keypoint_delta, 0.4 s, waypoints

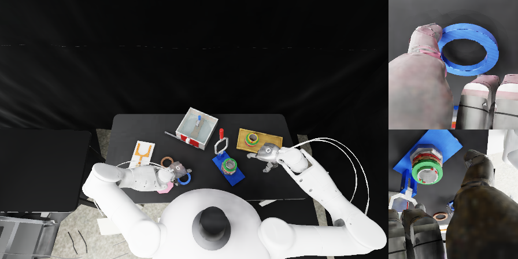R 323 1057 337, 0 100 1, 66 0 -75, 85, tips -53 -54 197, -49 -152 196, -18 -80 94, 2 -80 88, 23 -81 82. L -80 1264 315, 0 100 1, 62 -1 78, 75, tips -50 60 197, -51 151 197, -17 77 97, 3 78 91, 24 78 85. Camera 1295, -1 90 45, 100 1 0

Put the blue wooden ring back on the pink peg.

R500500500497500503503500496t500499500i500500500l500500500 L376422474499501494505501501t500500500r500500500
